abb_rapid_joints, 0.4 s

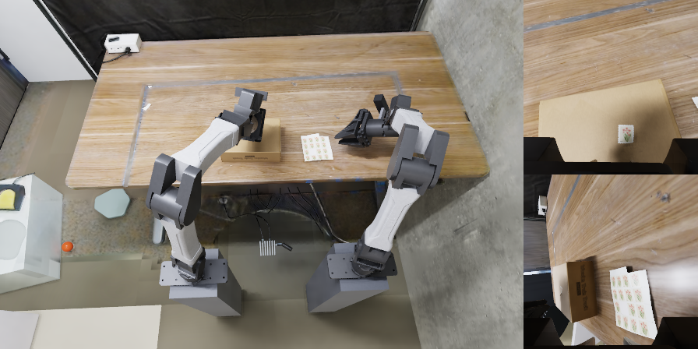R joints -19 116 80 -39 -57 10, 396 -231 87, 40 75 -53, -13 -52 -84, 30. L joints -28 102 80 -28 -11 -10, 406 66 118, 63 -12 -76, -23 -97 -3, 36. Camera -181 31 952, 47 0 -88, -4 -100 -2
T_ROB_R: MoveAbsJ [-19.1,116.3,79.8,-38.8,-56.8,9.7], vmax, fine, tool0;
T_ROB_R: g_MoveTo 30.1;
T_ROB_L: MoveAbsJ [-27.5,102.4,79.8,-28.3,-10.7,-9.8], vmax, fine, tool0;
T_ROB_L: g_MoveTo 35.6;

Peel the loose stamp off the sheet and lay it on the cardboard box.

T_ROB_R: g_MoveTo 30.2;
T_ROB_L: MoveAbsJ [-28.4,98.6,82.0,-30.4,-10.1,-10.5], vmax, fine, tool0;
T_ROB_L: g_MoveTo 36.1;
